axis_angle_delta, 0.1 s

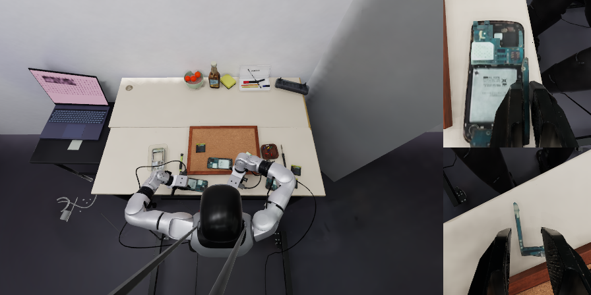R 218 -62 61, -32 12 -94, 42 91 -3, 27. L 196 173 39, -11 -66 -75, -99 15 2, 6. Camera -46 -2 1002, 44 1 -90, 1 -100 -1

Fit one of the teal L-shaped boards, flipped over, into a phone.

right position: 0.4 -0.3 -0.5; rotation: -0.04 -0.80 0.59 5.1; gripper: 2.8
left position: 0.0 0.0 0.0; rotation: 0.96 -0.05 -0.28 0.1; gripper: 0.1
